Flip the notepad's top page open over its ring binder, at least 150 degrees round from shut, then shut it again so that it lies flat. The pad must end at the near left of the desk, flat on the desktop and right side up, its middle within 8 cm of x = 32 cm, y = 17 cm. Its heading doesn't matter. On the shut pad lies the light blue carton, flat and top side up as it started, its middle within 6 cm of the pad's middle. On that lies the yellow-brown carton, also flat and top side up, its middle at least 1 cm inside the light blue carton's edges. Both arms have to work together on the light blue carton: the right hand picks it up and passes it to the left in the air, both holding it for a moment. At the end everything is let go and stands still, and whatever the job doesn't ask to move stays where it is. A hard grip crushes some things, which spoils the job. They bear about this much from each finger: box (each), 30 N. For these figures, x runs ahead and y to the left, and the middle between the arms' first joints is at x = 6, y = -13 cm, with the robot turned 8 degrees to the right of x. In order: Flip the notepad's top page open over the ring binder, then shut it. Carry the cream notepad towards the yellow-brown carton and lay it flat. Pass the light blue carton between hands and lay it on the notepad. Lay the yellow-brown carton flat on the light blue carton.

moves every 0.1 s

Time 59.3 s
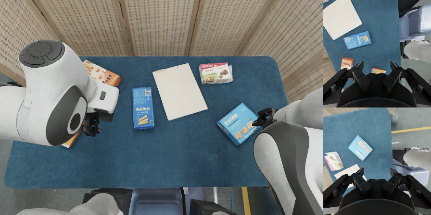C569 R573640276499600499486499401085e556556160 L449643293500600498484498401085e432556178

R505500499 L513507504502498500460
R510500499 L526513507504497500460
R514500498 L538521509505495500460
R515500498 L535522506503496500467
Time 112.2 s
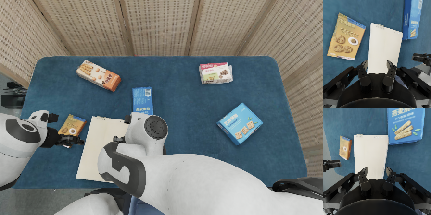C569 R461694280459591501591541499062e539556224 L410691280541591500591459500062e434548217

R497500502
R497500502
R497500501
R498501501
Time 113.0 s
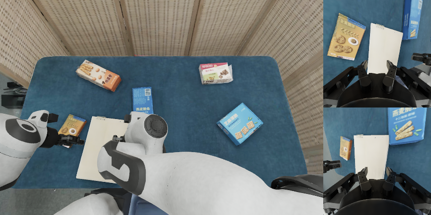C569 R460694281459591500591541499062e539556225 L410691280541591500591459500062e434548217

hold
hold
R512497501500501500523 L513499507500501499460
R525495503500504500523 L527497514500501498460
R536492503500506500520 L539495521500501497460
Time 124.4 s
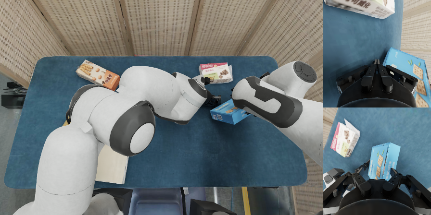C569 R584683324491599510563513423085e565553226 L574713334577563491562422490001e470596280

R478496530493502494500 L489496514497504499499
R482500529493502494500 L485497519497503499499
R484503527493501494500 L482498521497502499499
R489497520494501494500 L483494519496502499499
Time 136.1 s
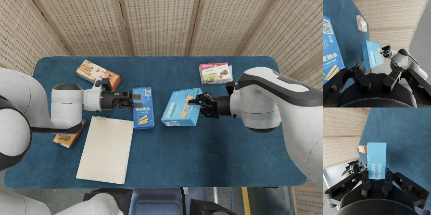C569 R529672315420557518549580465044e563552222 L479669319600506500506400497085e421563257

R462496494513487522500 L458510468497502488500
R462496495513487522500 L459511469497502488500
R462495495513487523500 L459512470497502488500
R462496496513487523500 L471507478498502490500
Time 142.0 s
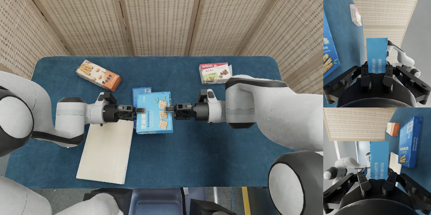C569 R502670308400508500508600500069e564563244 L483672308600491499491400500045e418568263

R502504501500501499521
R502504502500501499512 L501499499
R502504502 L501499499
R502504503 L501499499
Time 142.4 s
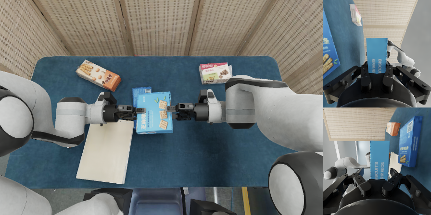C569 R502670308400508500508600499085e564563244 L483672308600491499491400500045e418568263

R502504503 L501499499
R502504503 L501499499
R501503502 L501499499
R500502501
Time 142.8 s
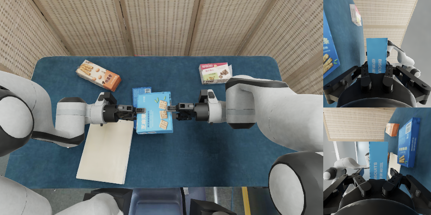C569 R503671308400509500509600499085e564563244 L483672308600491499491400500045e418568263

R500501501
hold
R508500500 L495500500
R516500500 L489500500
R529498500 L476502498500500501500
R539497498 L465503496500501502500
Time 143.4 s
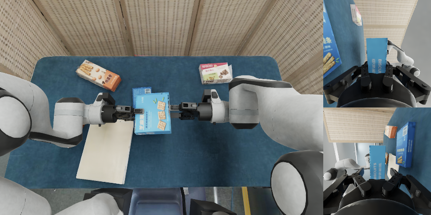C569 R507671309401510503510599499085e565563244 L480673307600492499492400500045e416568262

R540494496500498497500 L457505492500502504500
R536491496500497495500 L453504489501503504500
R525489496500497495500 L462501490500503503500
R516486496500496492500 L464501487501505504500
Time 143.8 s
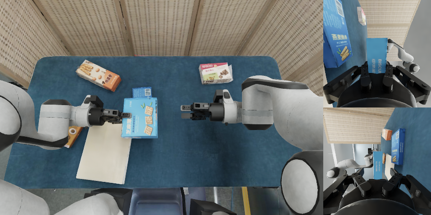C569 R518671310401514504514599499085e568562242 L467676304600498496498400499045e412568261

R511487496500496489500 L464501484501506505500
R509489496499496486500 L463501481501507506500
R508489495499497483500 L459501480501507506500
R506490494499497481500 L458501479501506507500
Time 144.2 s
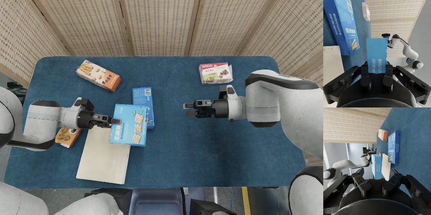C569 R522670311404527502527596499085e567559236 L455679298599505489505400499045e410567259

R505490492499498480500 L457501479501506507500
R505490491499498480500 L458501478502507507500
R505490490499498480500 L458502478502507507500
R506491490499498481500 L459502479502507507500
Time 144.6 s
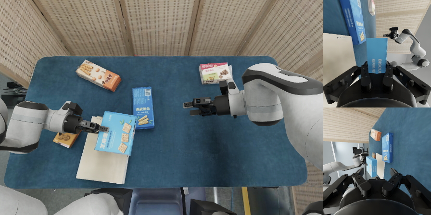C569 R524668311410544502544590499085e565554227 L442682290597514483514401497045e408567256

R507491490499498479500 L460507479502507508500
R507491491499499477500 L462511480502506509500
R505492491500499481500 L472510485502505507500
R502492492500499487500 L480517489503504508500
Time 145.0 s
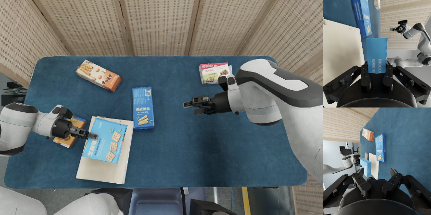C569 R526666311420560502560580499085e563551219 L432685284595522477522403495045e407566255

R501495491500499493500 L486522492503503508500
R501499492499498496500 L490524494503503508500
R501501493499498497500 L494518495502502506500
R501501494499498497500 L498518495501501504500
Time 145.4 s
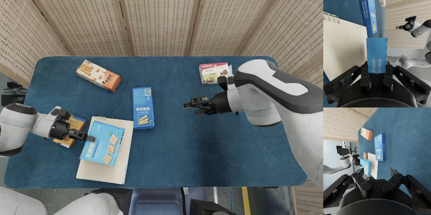C569 R526665309422563501563578499085e562550216 L428690283592530476529405492045e406567255

R501500496 L501517496501501503500
R500498497 L502518496501501503500
R499498498 L502517497
R499498499 L503516497500500503500
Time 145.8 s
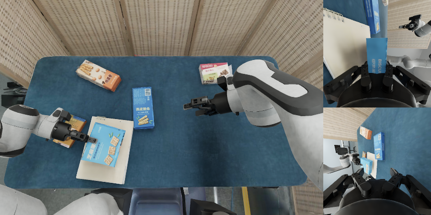C569 R526665309423564500564577499085e562550216 L428694282591533475532405491045e406567256

L502512498
L502512498
L502512499
L502512499
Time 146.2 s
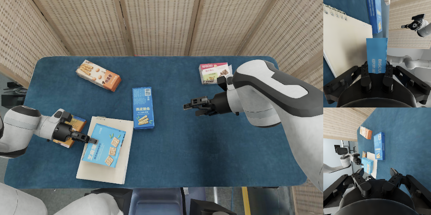C569 R526665308423564500564577499085e562550215 L428697282591534475533406492045e406568257

L502510500
L502508500
L502506501
L502505502
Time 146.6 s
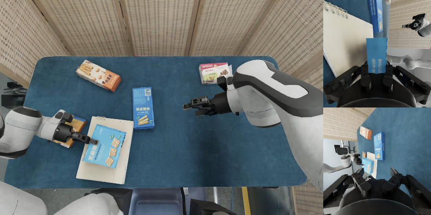C569 R526665308423564500564577499085e562550215 L429698281591534475533406492045e406569258

L502504502
L502504502
L502504502
L501503502
L501502502
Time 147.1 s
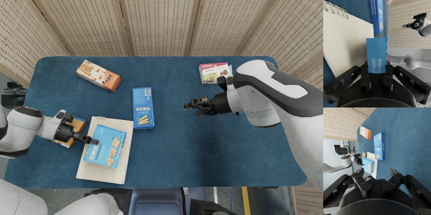C569 R526665308423564500564577499085e562550215 L429699282591534475533406491045e406569259

hold
hold
hold
hold
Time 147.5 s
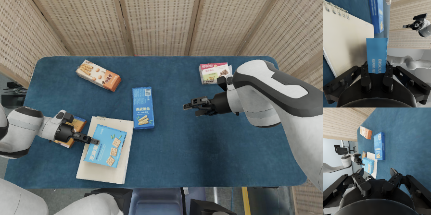C569 R526665308423564500564577499085e562550215 L429699282591534476533406492045e406569259

L498502501502501506540
L497504501504501513540
L497508501506501518537
L498508499506500520529
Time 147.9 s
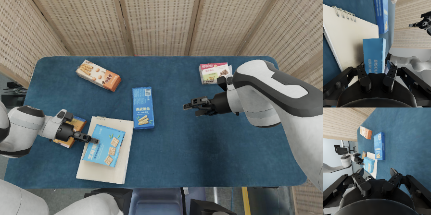C569 R526665308423564500564577499085e562550215 L428703283586545476543410488069e408568258

L495504499505499517521
L491500499503499513512
L485498500502498510500
L480498502501498509500
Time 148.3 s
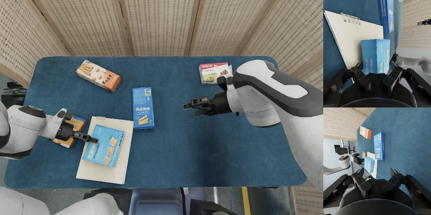C569 R526665308423564500564577499085e562550215 L425704284581555479552416484085e412564255

L479488501500499508500
L480478501500500508500
L481461501500500511500
L483448500501501513500
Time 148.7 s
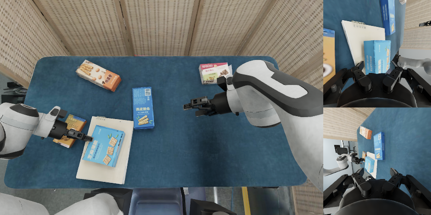C569 R526665308423564500564577499085e562550215 L419700286577560481558420483085e414561250

L487433498502501517500
L493423494503500520500
L499439490502500515500
L503460487501499510500
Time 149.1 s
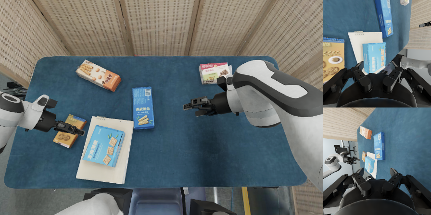C569 R526665308423564500564577499085e562550215 L416682289567572484569431479085e423552234

L504481484499499505500
L503495484497500503500
L501501486496500502500
L500501489496500503500
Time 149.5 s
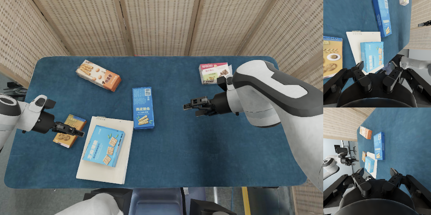C569 R526665308423564500564577499085e562550215 L417680286566573484570432479085e426550228

L499500493497500502500
L499498497
L499497499
L500497500
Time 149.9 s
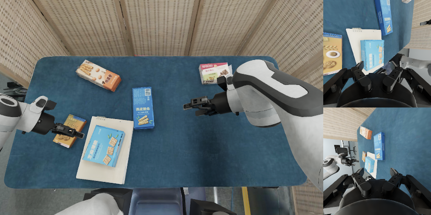C569 R526665309423564500564577499085e562550215 L416680285565574482571433481085e427550227

L500498500
hold
hold
hold
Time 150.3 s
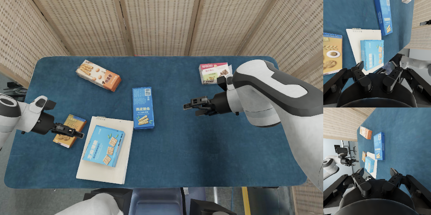C569 R526665309423564500564577499085e562550215 L417679285565574483572433481085e427549226

hold
R487493497500503497460 L496502502500501500460
R474486493499505494460 L491504505500501499460
R462479490498508492460 L487506507500501499460
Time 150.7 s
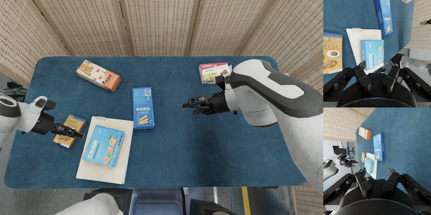C569 R523664310425567501567575498068e562550214 L416679285565574483572433481068e427549227

R464479487499507493460 L487506508500501499460
R462478482499508493467 L484508509499502498466
R463479480499509493476 L483509510499503497475
R461480479498510492485 L481510511499504497484
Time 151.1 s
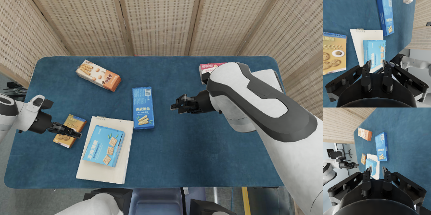C569 R512659308431572504572569493033e559548206 L413680286564575483572434481033e425550229

R469484481499508493494 L484509510499504496493
R468486481499508493500 L483508510499504496500
R467488481498509493500 L482507510499503496500
R463489481498509492500 L481507511500503495500
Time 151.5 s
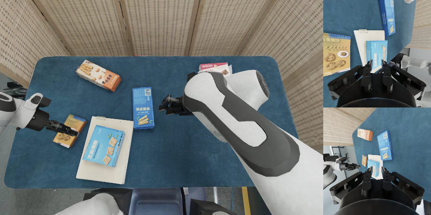C569 R500654305436576508575565487030e557548199 L409681288564574481572433481030e423551233

R471492483499507493500 L483506509500503495500
R469494483499507492500 L483506509500504495500
R468496484499507492500 L482506509500504496500
R463497484498508491500 L480506510500504496500
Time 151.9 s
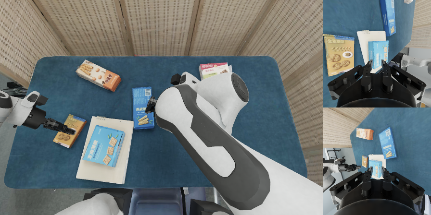C569 R489652302442581510578559481030e555548196 L406682290565573480571432480030e421553237

R471497487499506493500 L483506509500503496500
R468497490499506494500 L482506509500503495500
R466499493499506494500 L482506509500504495500
R460501494499507494500 L480505510499504495500
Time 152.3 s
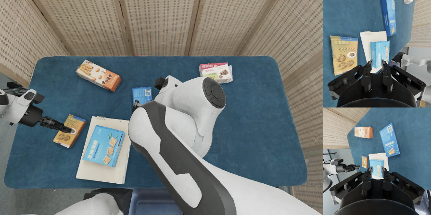C569 R478651298447584512581554477030e553548195 L402682292566572479569431479030e419554240

R466502495499505495500 L483505509500503495500
R463506496499505496500 L482505509500503495500
R461509498499505496500 L482506509500504495500
R456511498499505495500 L480506510500504495500
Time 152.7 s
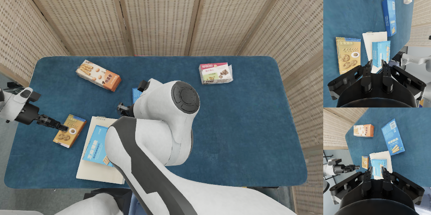C569 R468652296452587514583550473030e551548199 L398682294566571478568430479030e416556243

R464510499499504496500 L483506509500504496500
R462512499499504497500 L482506509500503495500
R460514500499504498500 L482507509500503495500
R455516500499504497500 L480507510500504495500
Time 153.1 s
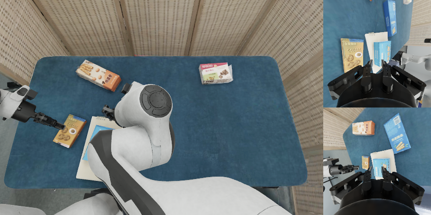C569 R457656295456589514584546471030e548549206 L394682296567571476567429479030e414558246

R462514499499504498500 L483507508500504495500
R461516499499503499500 L483508509500504495500
R459518500500503499500 L483509509500503495500
R455521500500503499500 L481510510500503495500
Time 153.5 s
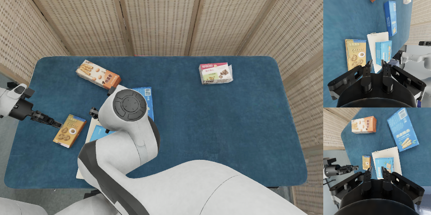C569 R446660295459590515584543469030e544552214 L391683297567570475566428478030e412561249

R462517499 L483510508500503495500
R461520499499503500500 L483511508500504495500
R461522502 L483513508500504495500
R457524502500503499500 L483514509500504495500
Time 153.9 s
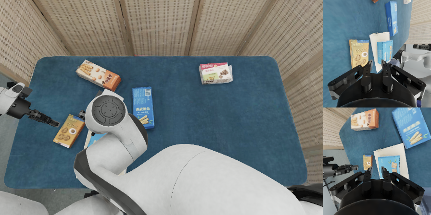C569 R436666294461591516584542467030e540556223 L387684299568569474565427478030e409563252

R463520501 L485513508501503496500
R462522501 L485514507501503496500
R460523502 L485515507501503495500
R457526503500502500500 L484516508500503495500
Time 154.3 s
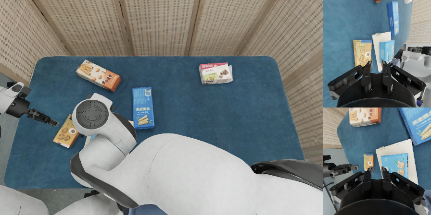C569 R426673294462591515585541466030e533561230 L384686300568568473564427477030e407566255

R464521502 L486515507500503495500
R462523502 L487516507501503495500
R461524503 L487517507501503495500
R457526504 L487519507501503495500
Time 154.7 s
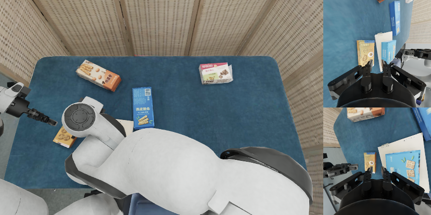C569 R417680294463592515585540465030e525567235 L382689301568567472564426477030e405569257

R463521503 L489516506501503495500
R463524503 L490518506501503495500
R463527504 L490520506501503495500
R463529504 L490521507501503495500
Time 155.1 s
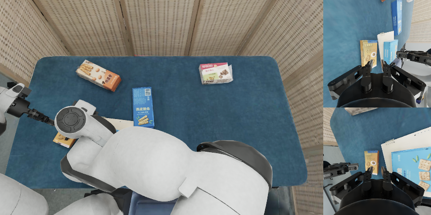C569 R409688294463592515585540464030e518575238 L380693302568567471563426477030e403572260

R466532503 L490523507501503495500
R470532503 L491524506501502495500
R474529503 L493523506501502495500
R479520503 L494519505502502495500
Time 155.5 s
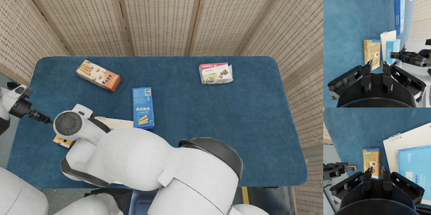C569 R403699294463592514585539464030e511583241 L378697302569566470562425477030e401576263

R483515503 L495518506502502496500
R487511502 L496517506502501496500
R489509502 L497516506503501496500
R490507501 L497516506503501496500
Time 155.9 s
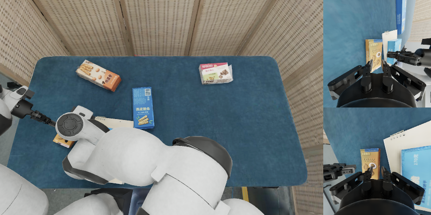C569 R402704295463592514585539464030e509587242 L378700302569565469562425478030e400578264

R490506500 L497516506503501496500
R490506499 L497516507503501497500
R491505499 L497516507503501497500
R491505499 L497516507503501497500
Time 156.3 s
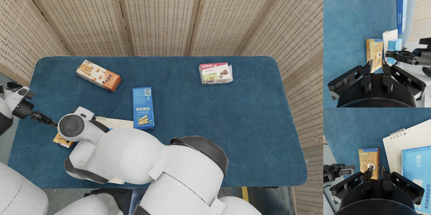C569 R401707295463592514585539464030e508589243 L378701302569565468561424478030e399579265

R491503500 L497515507504501497500
R491500500 L496514507504501497500
R491497500 L496513507504500497500
R491496499 L496512507504500497500
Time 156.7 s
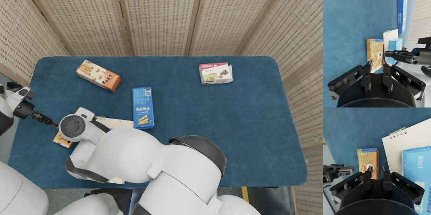C569 R401709295463592514585540464030e507590243 L378702302569565468561424477030e399579265

R491495499 L497512507504500497500
R493496499 L497512508504500497500
R495498499 L498511507503500498500
L499508506
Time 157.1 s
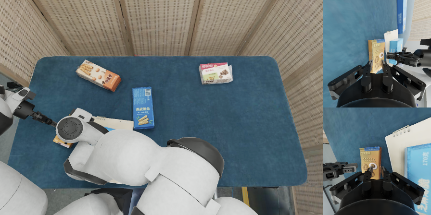C569 R399707295462591516584541465030e506590242 L377704303570564469559423475030e397581265

L500504504
R501501501 L500501503
L500498502
L500497500
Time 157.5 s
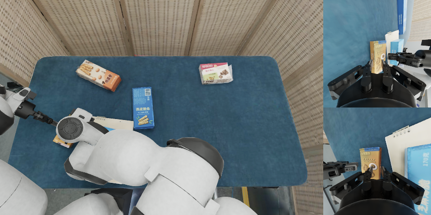C569 R399708295462591516584541464030e506590242 L376705304571564470559423475030e397583266

L501497499
L501498499
L501498498
L501498498
L501498498
L501498498
L501498498
R500504500500501499500 L502503499
R499510500 L502508499500501500500
R498512501 L503510499
R497513502 L503513499
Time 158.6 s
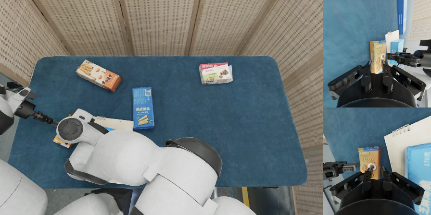C569 R399710295463591516584541464030e506591242 L377706304571564470559423475030e397583266

R496510503 L504514499
R495508504 L504514499
R493505504 L506512498
R492503505 L508509497
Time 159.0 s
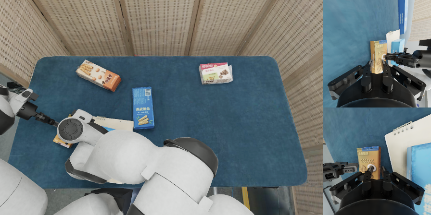C569 R398712295463591516584541464030e505594243 L378708303571564470559423475030e397583266

R490501506 L509508497
R490501506 L511506497
R492501505 L510504497
R494502504 L509503498
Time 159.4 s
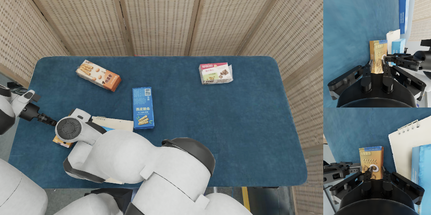C569 R395712296462591516583542464030e504595243 L379709303571564470559423475030e397583266

R495500504 L508500498
R496498503 L508497498
R497493503 L508493498
R497489503 L508488497
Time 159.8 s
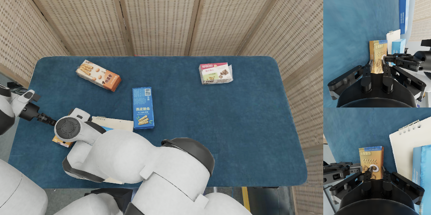C569 R395711296462591517584541464030e504595243 L379708303570565470559424475030e397582266

R497485502 L508485497
R498481501 L509483496
R499483500 L509486495
R500485499 L510490494
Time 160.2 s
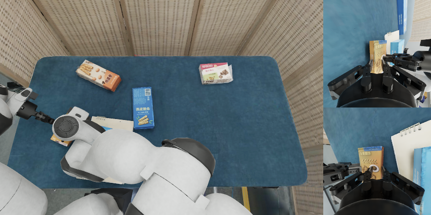C569 R394709297462591517583542464030e504595243 L379705304570566472560425473030e398580265

R500488498 L510493493498501498500
R500491498 L510496492497501498500
R500492498 L510497492497501498500
R499494498 L509497493497501498500
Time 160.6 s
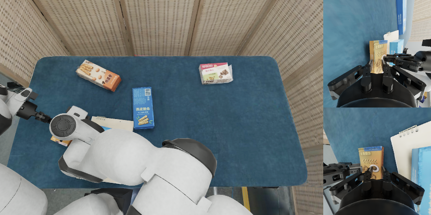C569 R395708297464592517584540464030e504594242 L379705303570566471560425473030e399579264

R498495499 L508496494498501499500
R498496500 L507497495
R497497500 L507497495
R497498500 L507498495
